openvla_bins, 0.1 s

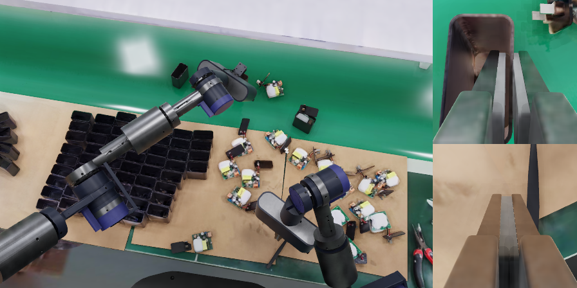R 159 233 1155, -1 42 91, 77 58 -26, 0. L 78 -181 1363, 37 -8 93, 78 57 -26, 3. Camera 1205, 0 -42 -91

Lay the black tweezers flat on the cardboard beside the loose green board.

126 127 128 128 128 128 37 131 128 126 129 129 128 48
